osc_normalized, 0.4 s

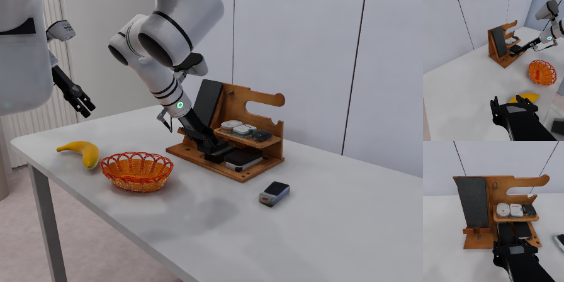R 429 -65 60, 60 0 -80, 1 -100 1, 45. L 293 252 119, 44 -37 -82, -65 -76 0, 61. Camera -152 -612 371, 69 63 -35, 67 -74 0

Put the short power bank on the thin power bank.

[0.109, 0.001, 0.003, 0.004, 0.001, -0.001, -0.02, 0.000, 0.000, 0.000, 0.000, 0.000, 0.000, -1.00]
